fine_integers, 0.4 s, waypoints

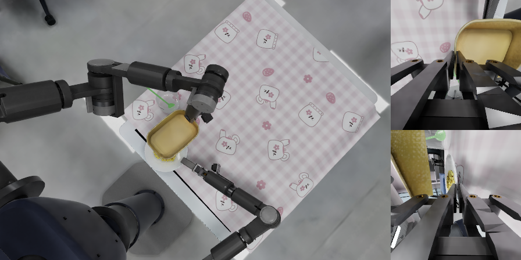R 345 -14 49, -19 89 -42, 9 -41 -91, 3. L 461 72 126, -22 3 -97, -97 8 22, 3. Camera 332 -73 1153, 11 11 -99, 71 -70 0
34529,-1446,4885,-20003,-2097,1359,328,46144,7174,12629,20229,-22017,-2628,331

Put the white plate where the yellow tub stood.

34419,-1434,2932,-20828,-2187,1160,2243,46123,7157,12639,20219,-22018,-2626,25
